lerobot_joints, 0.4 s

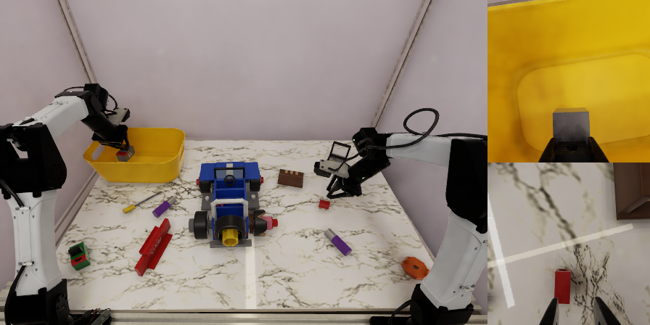R joints 6 107 76 -48 -28 -68, 370 -286 72, 13 48 -87, 97 -25 1, 27. L joints 5 130 123 -58 8 12, 541 432 127, 43 -8 -90, -14 -99 2, 26. Camera -161 -1 647, 76 0 -65, 0 -100 1
{"right_j1.pos": 6.0, "right_j2.pos": 106.7, "right_j3.pos": 75.7, "right_j4.pos": -48.0, "right_j5.pos": -28.1, "right_j6.pos": -67.6, "right_grip.pos": 29, "left_j1.pos": 4.6, "left_j2.pos": 130.5, "left_j3.pos": 123.0, "left_j4.pos": -58.0, "left_j5.pos": 7.8, "left_j6.pos": 12.0, "left_grip.pos": 27}

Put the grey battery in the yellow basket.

{"right_j1.pos": 6.0, "right_j2.pos": 106.7, "right_j3.pos": 75.7, "right_j4.pos": -48.0, "right_j5.pos": -28.1, "right_j6.pos": -67.6, "right_grip.pos": 29, "left_j1.pos": 4.7, "left_j2.pos": 131.2, "left_j3.pos": 114.5, "left_j4.pos": -44.3, "left_j5.pos": 7.4, "left_j6.pos": 11.3, "left_grip.pos": 0}
